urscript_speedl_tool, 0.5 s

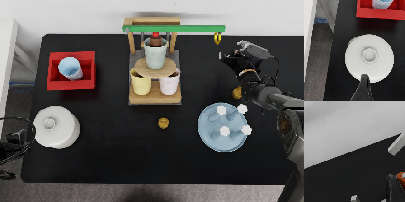R 303 756 399, 1 55 84, 93 30 -21, 14. L -321 532 74, -5 83 55, 100 0 10, 57. Camera 859, 0 96 28, 100 0 0

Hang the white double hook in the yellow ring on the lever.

speedl(in_tool([0.015, -0.065, -0.039, 0.24, 0.30, -0.47]), a=5) # right
rq_move(255) # right
speedl(in_tool([0.000, 0.000, 0.000, 0.00, 0.00, 0.00]), a=5) # left
rq_move(107) # left
